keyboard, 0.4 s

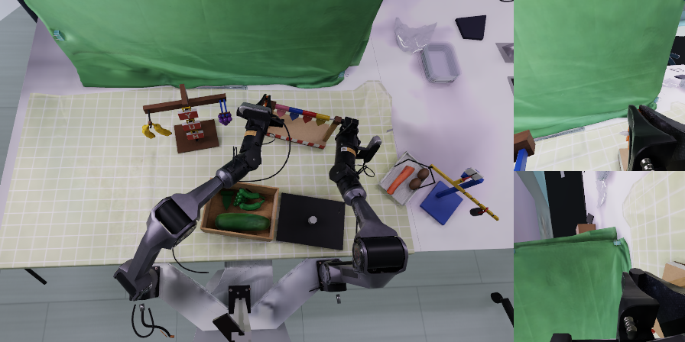R 337 860 439, 23 34 91, -7 94 -33, 17. L 77 822 494, 27 10 96, 96 -1 -27, 6. Camera 1045, 5 95 30, 100 -6 0

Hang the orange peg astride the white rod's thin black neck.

R> x6 L> d2 f9 s1 x6
